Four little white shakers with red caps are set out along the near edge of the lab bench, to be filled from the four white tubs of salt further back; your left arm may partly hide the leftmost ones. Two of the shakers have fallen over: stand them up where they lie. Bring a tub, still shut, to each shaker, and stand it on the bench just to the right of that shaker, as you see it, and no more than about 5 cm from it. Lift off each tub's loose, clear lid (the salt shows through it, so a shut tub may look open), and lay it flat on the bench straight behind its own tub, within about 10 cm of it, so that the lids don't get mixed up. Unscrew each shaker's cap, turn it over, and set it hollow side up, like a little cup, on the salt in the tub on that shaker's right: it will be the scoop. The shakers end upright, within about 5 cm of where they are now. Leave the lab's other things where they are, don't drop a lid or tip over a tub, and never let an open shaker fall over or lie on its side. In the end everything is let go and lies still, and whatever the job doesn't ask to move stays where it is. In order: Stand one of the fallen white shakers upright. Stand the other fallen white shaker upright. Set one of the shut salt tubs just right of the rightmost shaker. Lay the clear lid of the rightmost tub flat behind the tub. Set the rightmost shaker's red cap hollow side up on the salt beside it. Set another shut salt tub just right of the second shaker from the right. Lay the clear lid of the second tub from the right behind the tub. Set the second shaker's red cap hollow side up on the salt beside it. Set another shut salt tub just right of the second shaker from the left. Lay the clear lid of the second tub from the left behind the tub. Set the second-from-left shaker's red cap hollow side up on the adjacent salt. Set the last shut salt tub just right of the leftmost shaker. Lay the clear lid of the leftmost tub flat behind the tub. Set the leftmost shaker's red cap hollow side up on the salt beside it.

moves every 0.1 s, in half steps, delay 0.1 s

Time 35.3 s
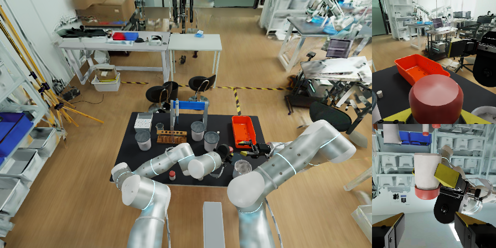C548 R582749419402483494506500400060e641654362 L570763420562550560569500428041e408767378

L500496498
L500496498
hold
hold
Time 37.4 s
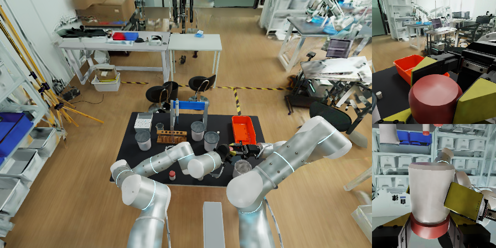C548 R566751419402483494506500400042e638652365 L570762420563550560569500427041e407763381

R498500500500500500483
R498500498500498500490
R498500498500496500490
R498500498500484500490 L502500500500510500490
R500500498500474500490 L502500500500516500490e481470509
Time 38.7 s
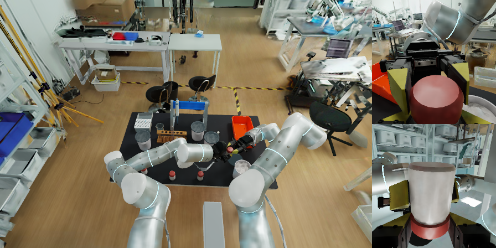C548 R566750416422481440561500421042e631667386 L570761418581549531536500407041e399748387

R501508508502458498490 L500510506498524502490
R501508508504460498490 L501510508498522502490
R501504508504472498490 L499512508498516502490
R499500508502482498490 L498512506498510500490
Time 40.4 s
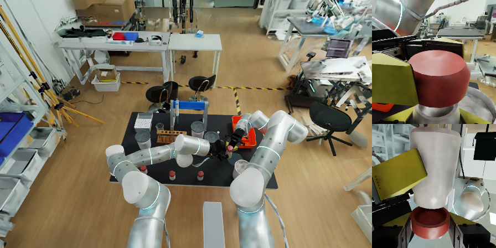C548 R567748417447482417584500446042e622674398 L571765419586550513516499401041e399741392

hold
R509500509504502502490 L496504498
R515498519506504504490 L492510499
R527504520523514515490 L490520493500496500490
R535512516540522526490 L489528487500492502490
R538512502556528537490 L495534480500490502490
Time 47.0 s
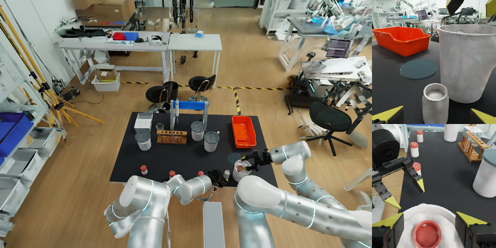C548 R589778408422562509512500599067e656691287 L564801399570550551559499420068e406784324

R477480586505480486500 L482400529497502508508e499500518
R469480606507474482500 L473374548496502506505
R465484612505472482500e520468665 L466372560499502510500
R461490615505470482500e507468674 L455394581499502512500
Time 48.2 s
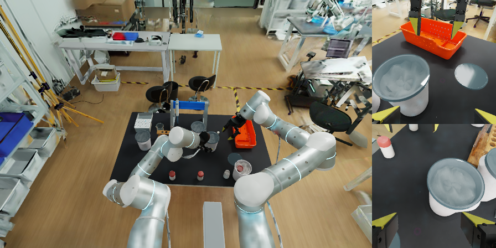C548 R570775466448583478457497590075e648680369 L537774443556575534552500415076e402774358

R471522586499482490500 L454532589493498510500
R485514553502492494500 L477520550496500506500
R497506522 L491508523
R506500506 L500500504
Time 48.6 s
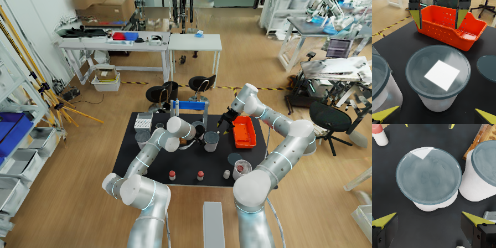C548 R565778479455585473448500585075e637680386 L530779457552580532552500415076e400769365

R506500504
R504500504
R504500502
hold
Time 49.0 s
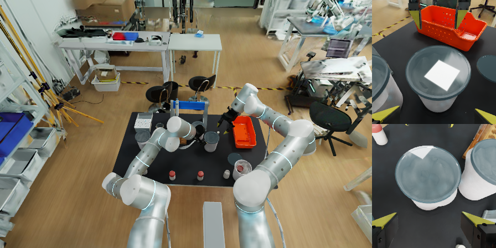C548 R565779479456585473448500585075e637680386 L530778457551580532552500415076e401769366

hold
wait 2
R498512498 L502512502
R496524496 L504524502
R489552491 L510552503
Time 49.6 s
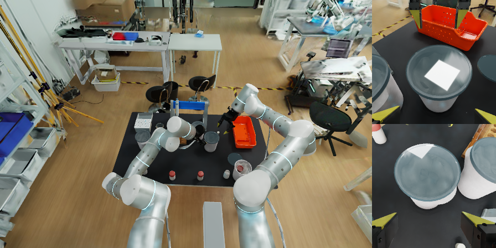C548 R566780480455586474448499586075e637681386 L530779457551580532552501414076e401770366

R481574487 L514574505
R475582480 L518586505
R475578478 L522582507
R472562476 L525566508e516512505
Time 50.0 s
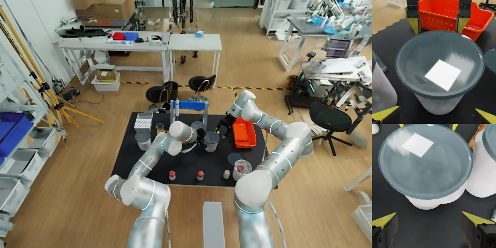C548 R563793478455586474449499586075e637687388 L533792460551579532552501414076e404773364

R468548474 L527552510e517506513
R471530480 L523534513
R477520481 L523520509
R483510487 L514510507
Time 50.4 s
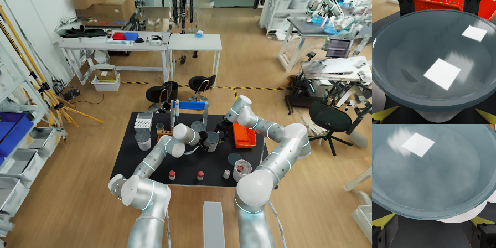C548 R558801475455586474448499586075e637691389 L538800462551580531552500415076e407775365

R487504489 L512504505
R488500493 L508500505
R490498495 L508498503
R492486497 L506486502
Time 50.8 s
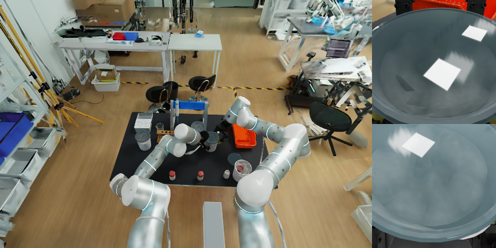C548 R556802474455586474448500586075e637691389 L539801463551580531552500415076e409776367

R492474495 L506474502
R490462497 L506458502
R490456497e498472496 L506448504
R490466499e496476498 L506454506
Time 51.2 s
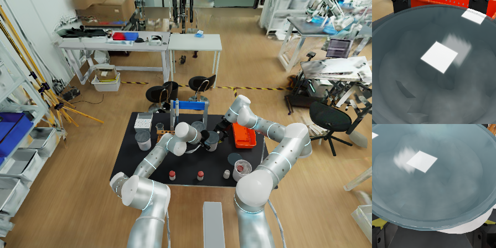C548 R556798473456586474449500586076e637689389 L539799462550581530552500415077e409775368

R490480497 L506468504
R490490495 L504482502
R490494495 L504486500
R490496495 L504486502
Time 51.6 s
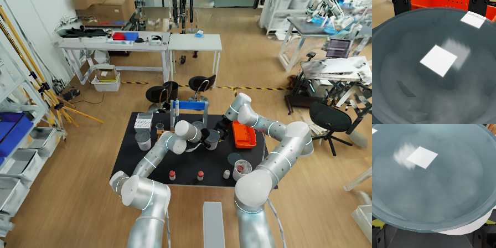C548 R557794474456586474449500586076e637686388 L539795463550581531552500415077e408774369

R490496495 L504488502
R492496495 L504488502
R492496495 L506488502
R492498495 L506488502
R492498495 L504488502
R492498495 L504488502
R492498495 L506488502
R492498497 L506488502
R492498497 L504488502
R492498495 L504488502
R492498495 L506488502
R491494485 L505484492
R492490474498502502500 L505478484502502498500
R492488440498510502500 L503476454502510496500
R492488410500514500500 L503476428502516496500
R493492382500516502500 L504482402502520498500
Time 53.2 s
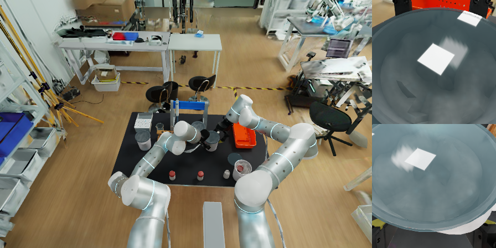C548 R556793467455586476454500589077e641684382 L539793457552581528548500412078e405772367

R494494370498518502500 L503486390502524498500e454478463
R493498360496520504500 L505490381500524498500e451474461
R493498362498520504500 L505492381502524498500
R495498360498522502500e533464396 L506492381502526496500
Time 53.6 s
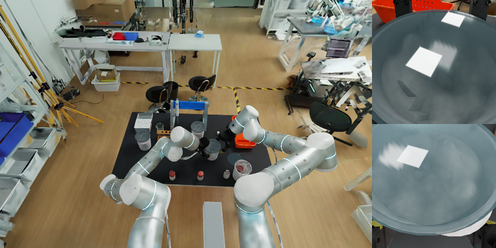C548 R556793445452586484468499595077e651680364 L538793437555581520534500406078e397769360

R493496360498522502500e524460398 L506490381500526496500
R493498360498522502500 L506492381500526498500e462470470
R493500362498524502500 L506492381500528498500e462464476
R493508384496520502500 L508502399500524498500
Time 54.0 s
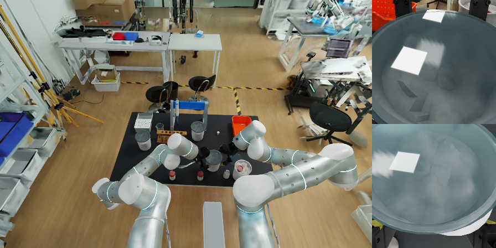C548 R557793420450586493485499599077e657674345 L537793416558580510517500401078e390764352

R492516404496516504500 L509510417500518498500
R492524442498510502500 L509518449500510498500
R492528466 L508522469500506496500
R491524487 L507516488
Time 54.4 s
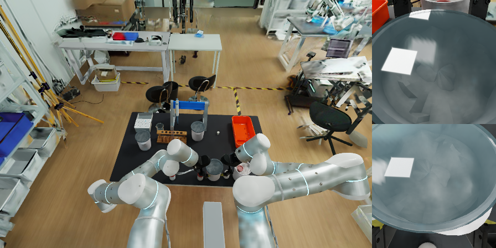C548 R557796405449586498495499600077e658673334 L537797404559581504506500400078e386762348

R492520493 L505512492e500502496
R498512498 L502504496e498496498
R502508498 L498500496
R508506497 L494498494
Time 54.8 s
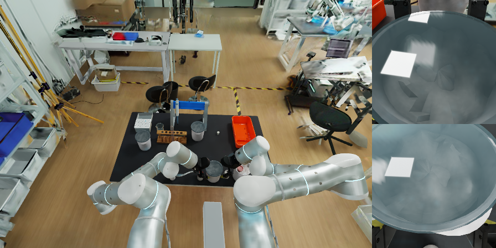C548 R557799404449586498495500600077e659675335 L537799403560580503506500400078e385761346

R516504499 L488498495
R518504501 L488498497
R518502503 L490498499
R512502503 L496496500
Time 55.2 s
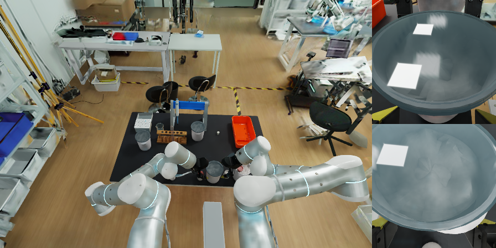C548 R558800404448585497494500600076e659676333 L534800402560580503505500400078e384760344

R510502503
R508504503 L502496498
R508504503 L502496498
R506504504
R506504502
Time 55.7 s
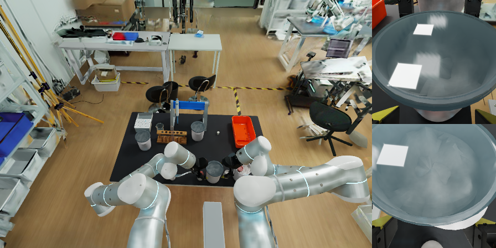C548 R559800404448585497494500600076e659676332 L534799402560580503505500400078e384760344

R504502502
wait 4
R508496499 L492496501498500504500
R514492501 L486492499498500506500
R522478503500500502500 L478476501501500510500
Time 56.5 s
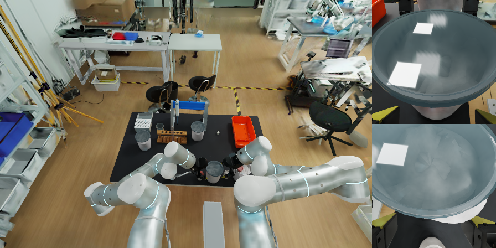C548 R560800404448586497494500600076e659675331 L533799402559581503506499400078e383759344

R526468502 L472464500501500512500
R520454505500502502483 L482448503503502508483
R510444503500502502483 L492440504502502506483
R496448502502500502491 L504448504502502504491
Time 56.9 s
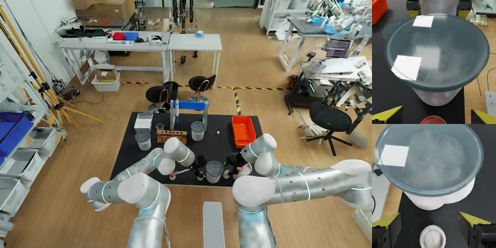C548 R565793404448585496495501600064e658671325 L528793402553585502506499400066e380753348

R486458501 L512456505
R480476497 L516476503
R478488497 L518490503
R480496497 L516498501
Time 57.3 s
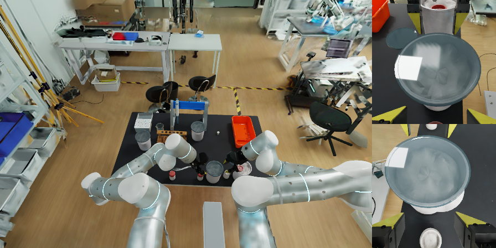C548 R564787405447585497495500600060e657667322 L530786402553585503506500400061e381751354

R482496497 L512502501e505496520
R484498497 L510504501e503494516
R486498499 L508504501
R488494497 L506498502
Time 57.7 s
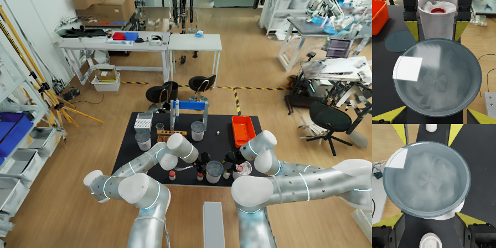C548 R561787405447585497495500600060e657666323 L533785402553585503505500400061e382751358

R490488497 L506492500
R492476499 L504478500
R492466499 L504466500
R494468500e489474487 L504466500
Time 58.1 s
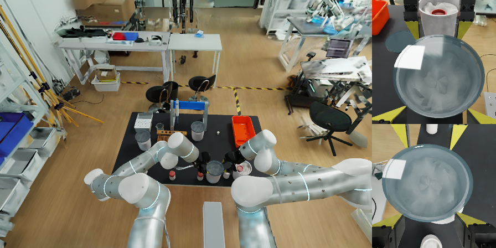C548 R560784404447585497495500600060e656665323 L533783402552585502506499400061e382750359

R496472500e489478489 L502474500
R496484498 L500488500
R496492498 L500494500
R496498498
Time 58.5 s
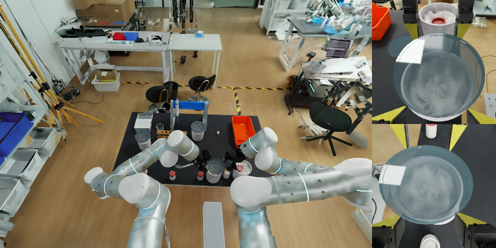C548 R560780405447585497495500600060e654661321 L534779403553585503505500400061e382749361

R496498498
R496498498
hold
hold
hold
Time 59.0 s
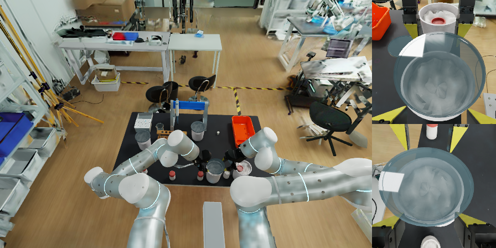C548 R560780404447585497494500600059e654662320 L534779402552585503505500400061e382749361

hold
R510508497500504500500 L490510501500502498500
R520516497500506500500 L480520503500506498500
R528522494500508500500 L470530504498504500500
R532524496500510500500 L468532508498504500500
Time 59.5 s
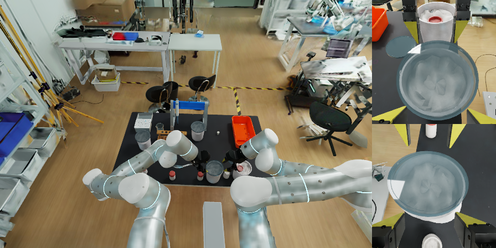C548 R561782404447585498497500600059e655662319 L532781402553585501502501400061e381749358

R524516498500506500500 L480520505
R512508499 L490512505
R504504502 L498504502
R502502500 L498504502
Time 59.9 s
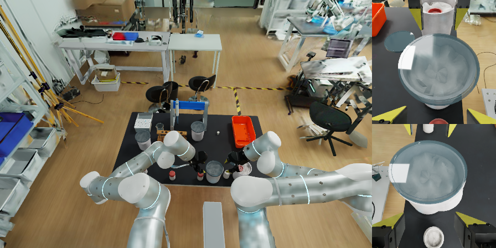C548 R565784403447585500500500600059e655664317 L529784403553585500500500400061e379748354

R504502500 L498504502
R504502502
R502502502
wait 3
R496504500 L504502500
R494508500 L508504499
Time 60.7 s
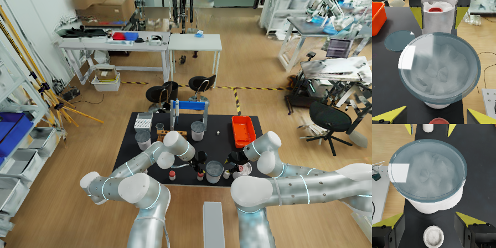C548 R565784404447585500500499600059e655664317 L528784403553585500500500400061e380749354

R486512499 L514508499
R482514499 L520512499
R482512497 L520510499
R486508497 L516506499
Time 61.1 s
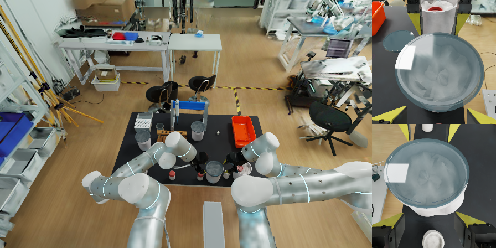C548 R562786404447585501500499600059e656665320 L531786403553585500500500400061e381750356

R488504499 L514502499
R488502499 L512500499
R490498499 L510496499
R492494499 L506494502
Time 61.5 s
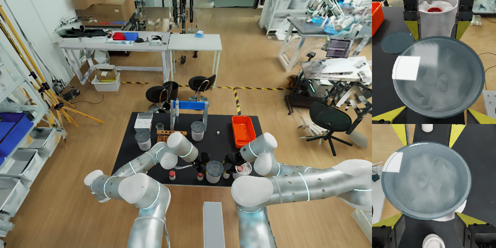C548 R561787404447585501500499600060e656666322 L533787403553585500500500400061e382751358

R492482499 L506482500
R492470499 L504470500
R494466498 L504462500
R498468500 L504464500
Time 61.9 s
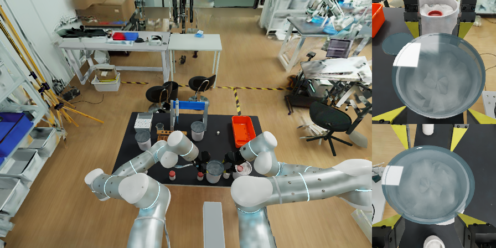C548 R560784403447585500500500600060e656664321 L533784403553585500501499400061e383750360

R498478500 L502478500
R498490500 L502490500
R498496498 L502496498
L502498498
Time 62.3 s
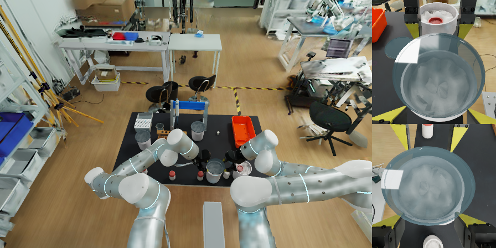C548 R560781404447585500500500600060e655662319 L534780403554584500500500400061e383749361

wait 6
R510508499498502502500 L488508501
R522514499498504502500 L478516501500504500500
R530520498500506500500 L470522504
R532522498500506498500 L470526504498502500500
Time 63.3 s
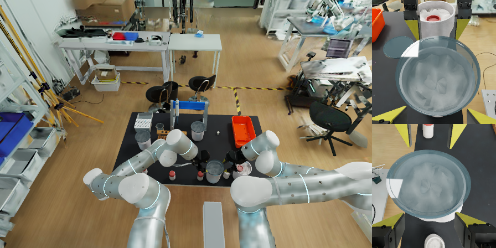C548 R562782403446584500501500600060e655663317 L532781403553585499498501400061e381749359

R520516499 L480520503
R510508501 L490510503
R504502502 L498504502
R504502502
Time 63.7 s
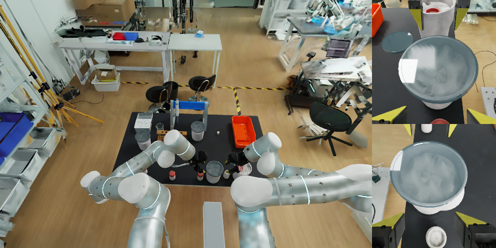C548 R565784403447585501503500600060e655664316 L529784403553585498497500400061e380749355

R504502502
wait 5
R496502500 L502500500
R492504501 L506502500
R486508499 L514504499
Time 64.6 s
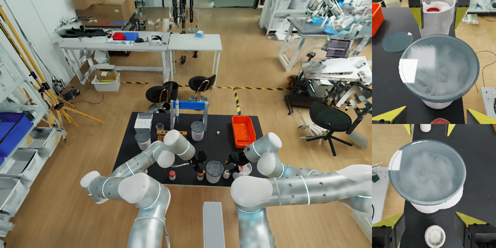C548 R565784403447585502503500600059e655664316 L529784404553585498497500400061e380749355

R480510499 L518506499
R480508499 L518504499
R482506499 L516502499
R486502499 L514500501
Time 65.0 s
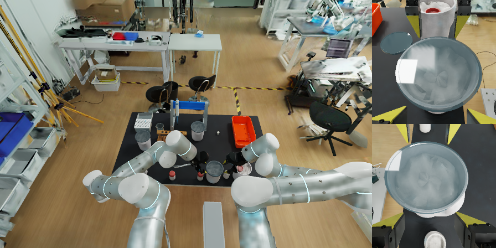C548 R562786403447585502503500600059e656665319 L531785403553584498497500400061e382750357

R488502497 L512500499
R490498499 L508498499
R490494497 L508494497
R490482497 L508482497
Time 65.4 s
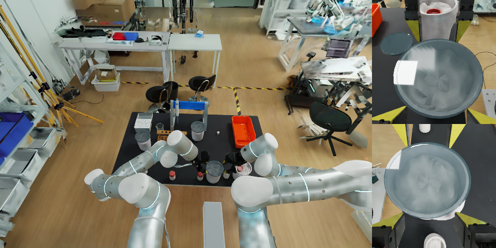C548 R561786403447585502504500600059e656665321 L533785404553585498498500400061e383751359

R490470497 L506470498
R490464497 L506464498
R490466497 L506464498
R488478497 L504476498
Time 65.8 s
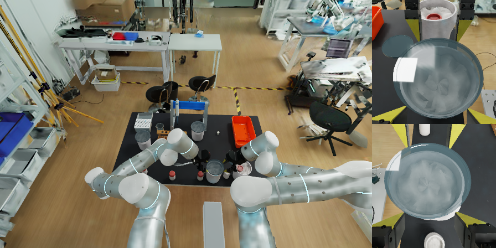C548 R561782404447585502504500600059e655662318 L533781404553585498498499400061e383750361

R488488497 L504486498
R490494495 L504492496
R490496495 L504494494
R490496495 L506494494
R490496495 L504494494
R490496495 L504494494
R490496495 L504494494
R490496495 L504494494
R490496495 L504494494
R490496495 L506494494
R490496495 L506494494
R490496495 L504494494
R491496513500496502500 L505494510500500498500
R490496529 L506494526500498498500
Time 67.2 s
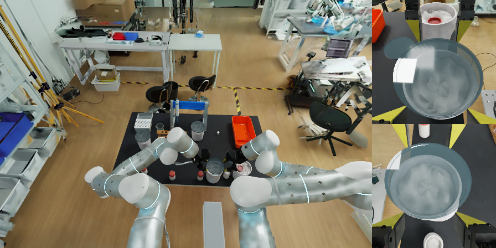C548 R561780404447585502503500600059e654661318 L533780404553585498498500400061e383749363

R492496569500492502500 L508496562500494498500
R494498595500488502500 L509496586502492500500
R495498617502488500500 L509496604502490500500
R496498621500486500500 L509496608502488500500
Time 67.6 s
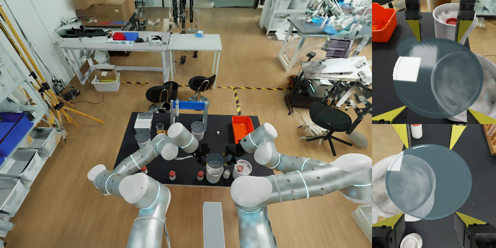C548 R562780418446584499499500600059e655665329 L534780417554584501502499400061e386750367

R495518611500486500500 L508516598500488500500e523496543
R494538599502488500500 L507536586500490500500e520500533
R492572561500490500500 L505574552500492500500
R490598535500494500500e493556579 L506600528
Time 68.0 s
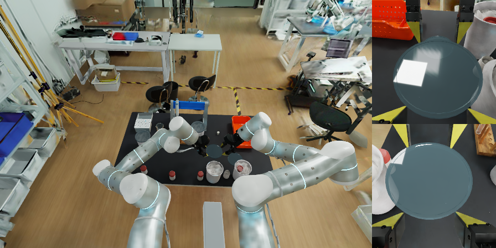C548 R563785438447584496491499600059e655672348 L535784435554584506510501401061e390751373

R488614507e494560567 L502614504
R488616493 L502616494e509528481
R489598489 L501600490e507520486
R489580489 L501584488
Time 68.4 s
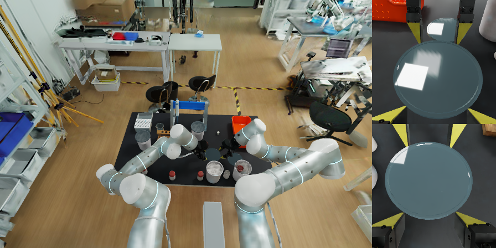C548 R563806442447585496490498599060e654683359 L535805438554584507511501401061e392757370

R490552493 L503552492
R490532495 L504532494
R494514498 L502512498
R496506498 L500504498
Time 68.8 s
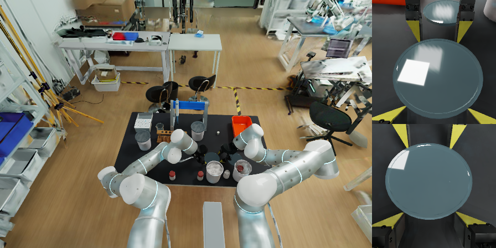C548 R562816441447585495489499599060e654690363 L535815437553584506511500401061e393760368

R502498500 L494498498
R508496499 L490496497
R516484503 L484484497
R522474505 L480472497
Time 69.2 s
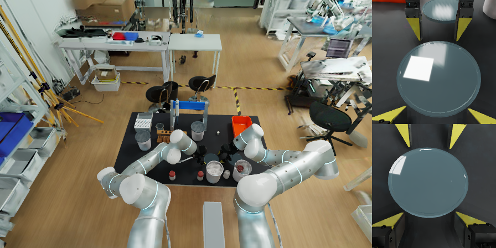C548 R563815440446584494488500599060e654690362 L533815437554584506511500401061e392759367

R520468505 L482464499
R512466501 L486464499
R504478500 L494476498
R500490500 L498488500
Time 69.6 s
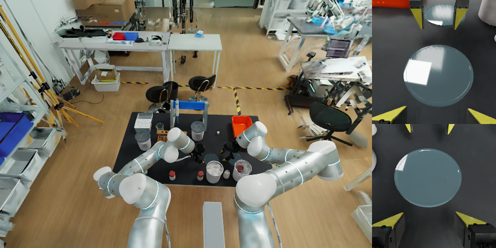C548 R567810441447584495489500599060e655686359 L530810437554584506511500401061e389757366

R496496498
R496498498
R496498498
R496498498
R496498498
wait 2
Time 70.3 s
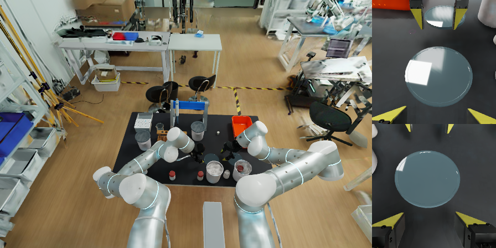C548 R567810441447584494489499599060e655686358 L530809437554584506511500401061e389756365

hold
R500482496494508504500 L497488492502496498509
R497464492491516511500 L495474486502494494509
R499426486485532519500 L492448472505490488506
R499398478478544527500 L488428465507486482500
R500378474474548532500 L480430445509484479500
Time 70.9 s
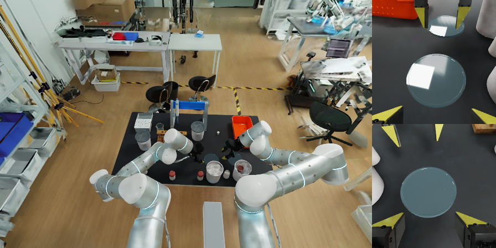C548 R566799439437578496506510599059e657684351 L528802433558581511517501402070e386756358

R498372472470548534500 L476442435509482479500
R496374462468546536500 L469468416507484478500e467492362
R493382452468544536500 L466486404505484478500e474488341
R492396430464540538500 L463514396501484480500
